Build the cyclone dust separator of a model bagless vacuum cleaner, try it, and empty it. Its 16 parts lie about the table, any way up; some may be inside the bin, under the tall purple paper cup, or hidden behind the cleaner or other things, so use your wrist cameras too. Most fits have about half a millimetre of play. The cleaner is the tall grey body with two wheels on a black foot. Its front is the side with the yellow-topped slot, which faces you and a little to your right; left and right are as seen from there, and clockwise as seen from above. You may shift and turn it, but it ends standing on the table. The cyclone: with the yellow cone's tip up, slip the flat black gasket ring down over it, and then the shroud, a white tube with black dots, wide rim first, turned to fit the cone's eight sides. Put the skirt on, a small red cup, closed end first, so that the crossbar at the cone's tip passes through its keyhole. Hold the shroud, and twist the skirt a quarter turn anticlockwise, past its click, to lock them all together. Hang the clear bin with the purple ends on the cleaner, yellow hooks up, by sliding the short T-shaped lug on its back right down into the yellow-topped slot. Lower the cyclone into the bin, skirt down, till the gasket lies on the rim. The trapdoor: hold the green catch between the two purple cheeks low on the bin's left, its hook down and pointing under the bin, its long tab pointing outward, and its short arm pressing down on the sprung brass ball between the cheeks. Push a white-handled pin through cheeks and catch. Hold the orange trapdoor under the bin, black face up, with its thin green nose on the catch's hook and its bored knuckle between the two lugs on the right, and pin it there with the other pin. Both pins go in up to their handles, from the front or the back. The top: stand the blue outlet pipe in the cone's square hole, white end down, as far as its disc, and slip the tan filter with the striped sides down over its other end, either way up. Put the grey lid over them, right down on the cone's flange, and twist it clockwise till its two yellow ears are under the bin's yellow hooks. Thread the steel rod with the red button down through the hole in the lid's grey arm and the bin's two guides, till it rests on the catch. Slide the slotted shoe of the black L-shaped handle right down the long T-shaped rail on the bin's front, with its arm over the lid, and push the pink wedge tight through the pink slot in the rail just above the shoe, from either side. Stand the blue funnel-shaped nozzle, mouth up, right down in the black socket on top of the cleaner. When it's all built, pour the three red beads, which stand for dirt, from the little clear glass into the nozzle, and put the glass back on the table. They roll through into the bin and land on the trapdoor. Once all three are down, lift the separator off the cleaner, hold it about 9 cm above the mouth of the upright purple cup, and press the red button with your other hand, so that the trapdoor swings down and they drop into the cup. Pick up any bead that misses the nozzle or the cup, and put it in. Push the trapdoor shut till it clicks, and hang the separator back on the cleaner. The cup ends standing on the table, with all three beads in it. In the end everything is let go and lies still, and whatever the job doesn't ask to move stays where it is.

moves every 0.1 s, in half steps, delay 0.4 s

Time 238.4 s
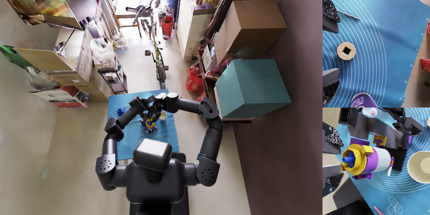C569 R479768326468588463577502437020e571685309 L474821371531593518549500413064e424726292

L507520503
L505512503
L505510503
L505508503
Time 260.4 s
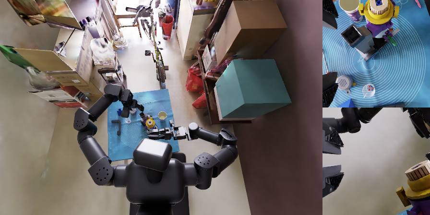C569 R475753293400495493499587450020e605720271 L448768345513599493402514514076e394693294

L480532517506512497500
L473548524508520497500
L463558526510522499500e495502497
L477538520508516501500e488486498
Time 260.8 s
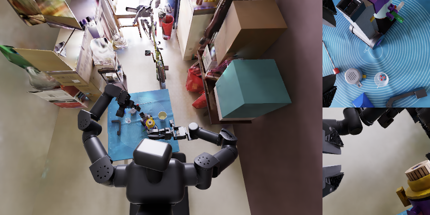C569 R475753293400495493499587450020e605720271 L439778351512599498405512530081e397698295

L467542521509518503500
L465554523510520501500
L461564522510522502500
L473542510507514503500
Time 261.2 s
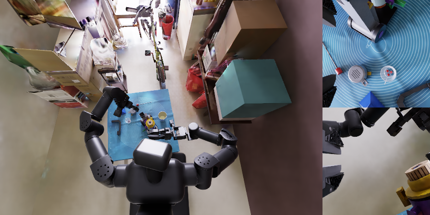C569 R475753293400495493499587450020e605720271 L436787355515599502410513541081e398701295

L477544507507514503500
L480558515510520499500e495506495
L471574510508524501500e497512494
L474546504505514503500
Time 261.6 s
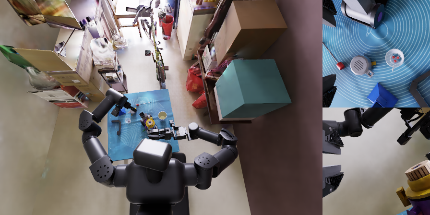C569 R475753293400495493499587450020e605720271 L430796360516599506416510554081e396701293

L486544504506514501500
L495550509508518499500
L488556498504516501500
L492544499504512499500
